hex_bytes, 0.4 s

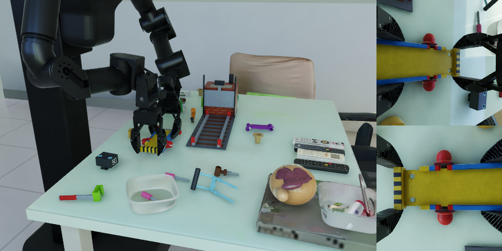R -138 533 1094, -1 100 -4, 96 0 -26, 68. L -100 537 1241, -18 71 -68, -97 -1 25, 68. Camera 556, 0 37 93, 100 0 0

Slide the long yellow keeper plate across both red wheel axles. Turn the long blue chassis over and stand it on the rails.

8827F7802800800800BE1800800800800800800BE1
